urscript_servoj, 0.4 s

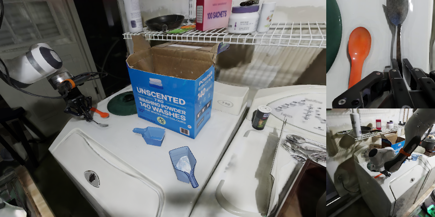R joints -14 10 45 -139 -40 126 -35, 405 152 14, 5 -45 -89, -99 -13 1, 9. Camera 198 -513 442, 60 56 -57, 63 -77 -9
servoj([-0.2475, 0.1670, 0.7907, -2.4256, -0.7029, 2.1948, -0.6177])
rq_move(229)

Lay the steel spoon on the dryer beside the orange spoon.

servoj([-0.2360, 0.1794, 0.7774, -2.4143, -0.7328, 2.2289, -0.5857])
rq_move(255)
